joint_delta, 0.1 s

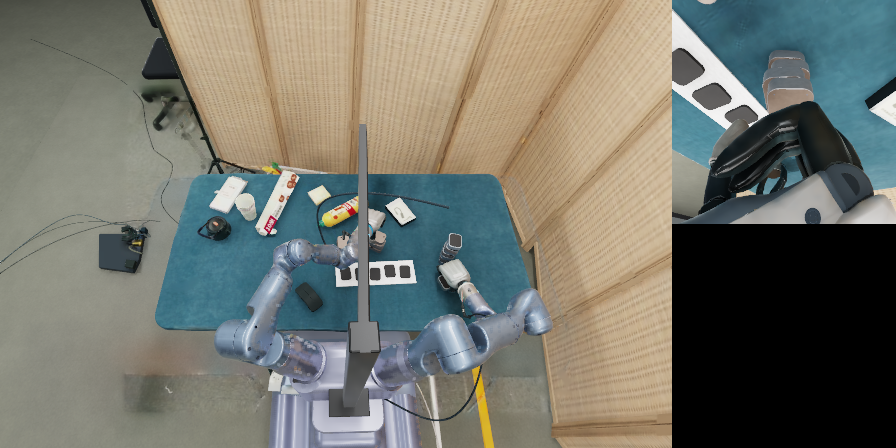R joints 20 -80 1 -73 -81 53 -16, 353 -370 18, -8 19 -98, 92 40 0, 59, tips -25 91 117, -40 140 132, -35 80 77, -48 80 63, -63 77 56. L joints -101 -111 -15 -48 -13 37 55, 504 -106 109, -17 -37 -91, 91 -42 0, 67, tips 16 87 120, 33 144 134, 34 76 83, 44 79 65, 61 78 58. Camera -173 17 1266, 52 3 -85, 4 -100 -1

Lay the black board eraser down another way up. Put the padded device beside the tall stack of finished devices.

R500500500500500500500513t499498502i500503500 L492444500596501459502498t500499501i500500500
